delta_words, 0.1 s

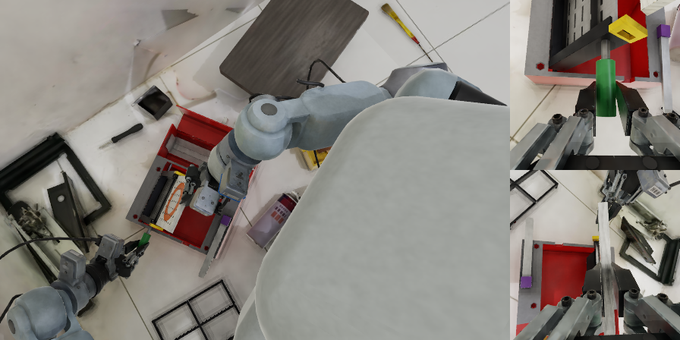R -151 870 108, -57 77 -30, -82 -47 35, 10. L -274 1016 25, 39 80 45, 90 -23 -37, 19. Camera 1200, 0 98 20, 100 0 0

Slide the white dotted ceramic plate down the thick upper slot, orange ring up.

R left 4 down 6 away 1 tipaway 0 close 10 L close 19
